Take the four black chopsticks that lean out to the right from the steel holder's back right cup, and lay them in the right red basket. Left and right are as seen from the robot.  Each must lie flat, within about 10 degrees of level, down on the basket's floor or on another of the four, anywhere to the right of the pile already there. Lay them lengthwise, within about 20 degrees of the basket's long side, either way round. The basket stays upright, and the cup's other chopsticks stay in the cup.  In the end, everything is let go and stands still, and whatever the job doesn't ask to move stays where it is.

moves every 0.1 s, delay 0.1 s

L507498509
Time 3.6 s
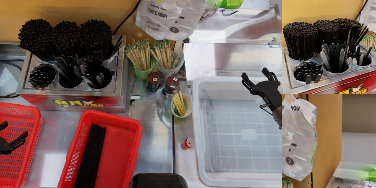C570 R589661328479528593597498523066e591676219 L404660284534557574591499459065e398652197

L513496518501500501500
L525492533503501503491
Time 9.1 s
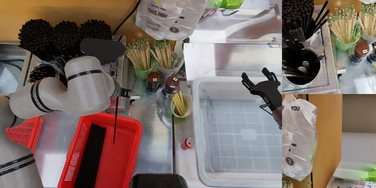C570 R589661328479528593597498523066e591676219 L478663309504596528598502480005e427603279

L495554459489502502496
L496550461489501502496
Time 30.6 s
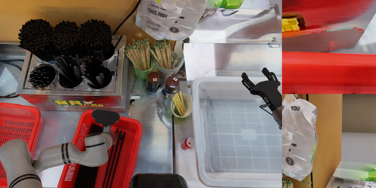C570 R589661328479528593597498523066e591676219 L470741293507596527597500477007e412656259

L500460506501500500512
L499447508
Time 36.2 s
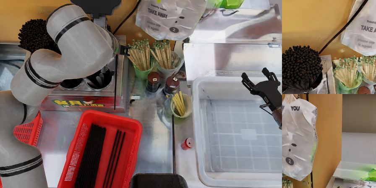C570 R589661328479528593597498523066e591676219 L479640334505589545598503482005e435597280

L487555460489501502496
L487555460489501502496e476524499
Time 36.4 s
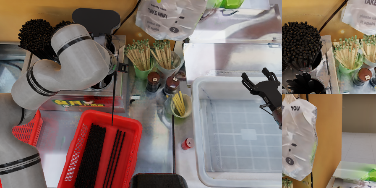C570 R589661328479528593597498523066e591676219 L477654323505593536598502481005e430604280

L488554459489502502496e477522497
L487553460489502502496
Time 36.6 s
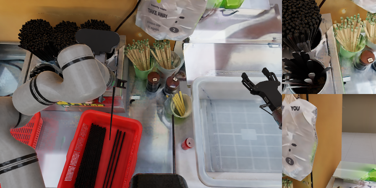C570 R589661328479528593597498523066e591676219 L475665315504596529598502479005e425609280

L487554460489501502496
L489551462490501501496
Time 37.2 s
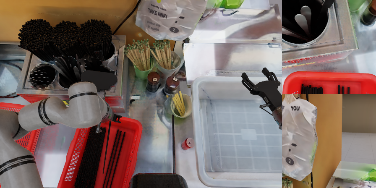C570 R589661328479528593597498523066e591676219 L470691296502599511597500477005e418623278

L499504497
hold
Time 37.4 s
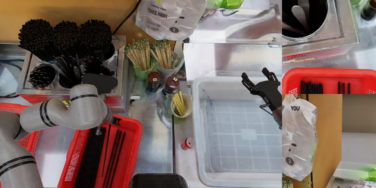C570 R589661328479528593597498523066e591676219 L470692295502599510597500477005e418624277

hold
L497506495
L495513491
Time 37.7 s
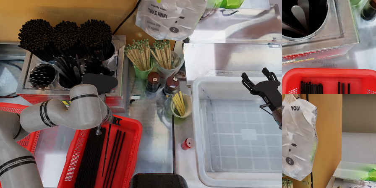C570 R589661328479528593597498523066e591676219 L469692294502599511597500476005e417625277

L491523485498499500496
L489529481
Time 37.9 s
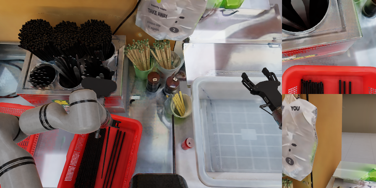C570 R589661328479528593597498523066e591676219 L468697292502599510597500477005e415628275

L487535479
L487538479
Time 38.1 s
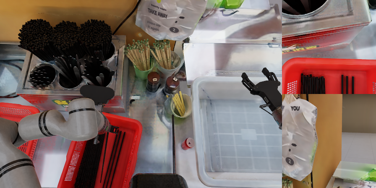C570 R589661328479528593597498523066e591676219 L465704288502600509597500477005e413633273

L493540491501499499496
L499540504503499499496
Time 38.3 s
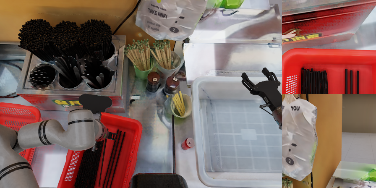C570 R589661328479528593597498523066e591676219 L464710285502599510597500477006e411637270

L503539512505500498495
L505539514506500498495
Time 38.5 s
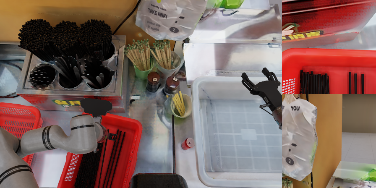C570 R589661328479528593597498523066e591676219 L464720288503599514597500477006e409643266

L504538512506499498495e500531480
L504537510506500498495e500530478
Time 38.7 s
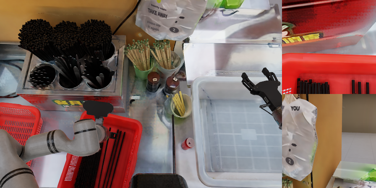C570 R589661328479528593597498523066e591676219 L464726290504598518597500477006e409647264

L503533506505500498495
L503528503504500498495
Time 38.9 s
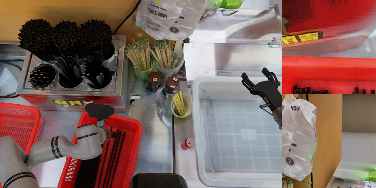C570 R589661328479528593597498523066e591676219 L465733293505597522597500477005e409653259

L502522502503500498496
L501519501503500499496
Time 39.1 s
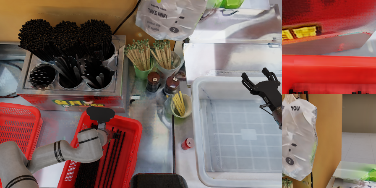C570 R589661328479528593597498523066e591676219 L465740293506597525597500477005e409656256

L500511501
L501503500
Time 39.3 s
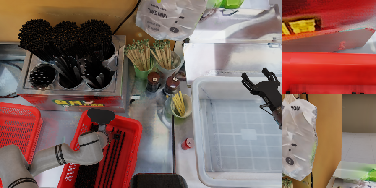C570 R589661328479528593597498523066e591676219 L465742294506596527597500477005e409658254

L500500500
hold
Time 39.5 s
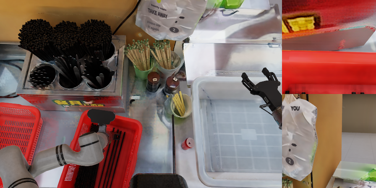C570 R589661328479528593597498523066e591676219 L465742294506596527597500477005e409658254

hold
L500490501500499500517
L500479501500499500517
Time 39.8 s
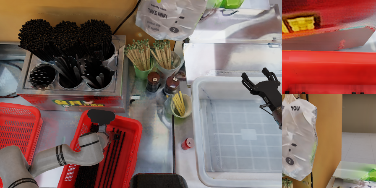C570 R589661328479528593597498523066e591676219 L465742293506596527597500477006e409658254

L500462503499500500529
L499450503498500501518
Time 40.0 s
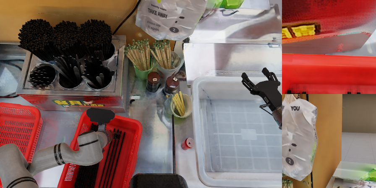C570 R589661328479528593597498523066e591676219 L466734293507596526598499478027e409654258

L498445505498500501530
L498446503498501502522e506476522
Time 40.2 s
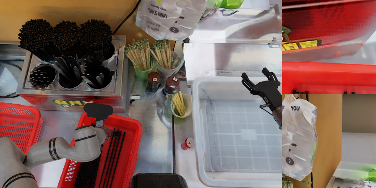C570 R589661328479528593597498523066e591676219 L466722294507597524598499478044e409649262

L498459503498501502521e507483516
L500473500498501501511
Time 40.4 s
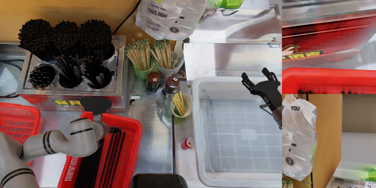C570 R589661328479528593597498523066e591676219 L466713295506597523597499478060e410645266

L499487500499500501506
L499495501
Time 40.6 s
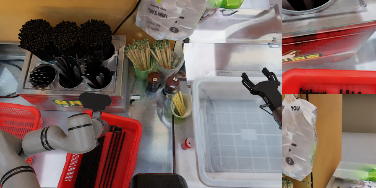C570 R589661328479528593597498523066e591676219 L466710295505597522597500477065e411644267

hold
hold
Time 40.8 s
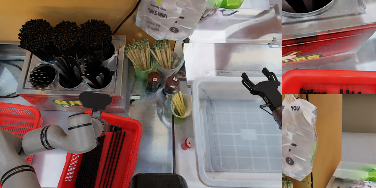C570 R589661328479528593597498523066e591676219 L466710295505597522597500477065e411643268

hold
hold
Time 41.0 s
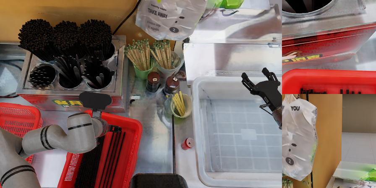C570 R589661328479528593597498523066e591676219 L466710295505597522597500477065e411643268

hold
hold
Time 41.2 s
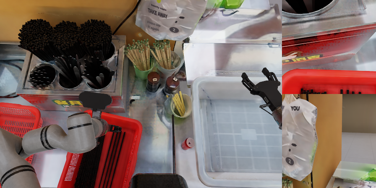C570 R589661328479528593597498523066e591676219 L466710295505597522597500477065e411643268

hold
hold
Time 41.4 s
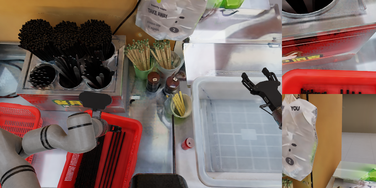C570 R589661328479528593597498523066e591676219 L466710295505597522597500478065e411643268

hold
hold
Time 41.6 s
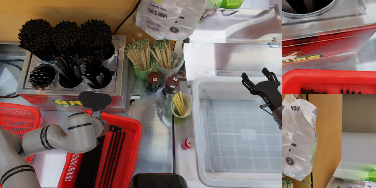C570 R589661328479528593597498523066e591676219 L466710295505597522597500478065e411643268

hold
hold
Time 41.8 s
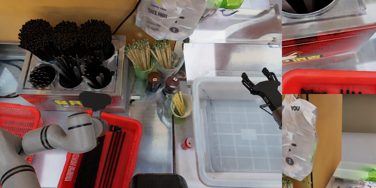C570 R589661328479528593597498523066e591676219 L466710295505597522597500478065e411643268

hold
hold
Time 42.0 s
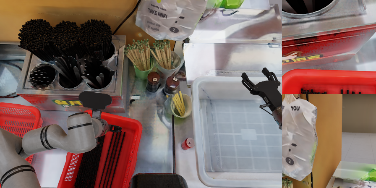C570 R589661328479528593597498523066e591676219 L466710295505597522597500478065e411643268

done
